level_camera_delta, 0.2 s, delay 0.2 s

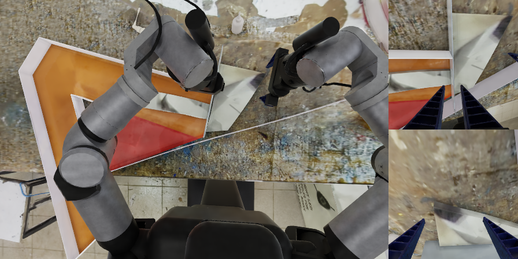R 153 729 155, -19 98 3, -21 -1 -98, 102. L -33 652 118, 15 99 -4, 97 -16 -21, 29. Camera 782, -11 99 0, 99 11 0

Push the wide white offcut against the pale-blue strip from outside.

R517444498501500500498 L483449505501500500501
